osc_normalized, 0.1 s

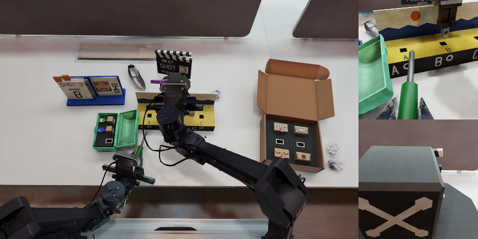R 445 0 218, 98 -3 -18, -2 -100 2, 56. L 269 123 100, 93 -28 -23, -28 -96 2, 16. Camera -2 -3 876, 46 -1 -89, 0 -100 1

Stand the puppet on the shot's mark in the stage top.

[-0.004, 0.000, -0.009, 0.000, 0.000, 0.000, -0.04, 0.000, 0.000, 0.000, 0.000, 0.000, 0.000, 0.99]
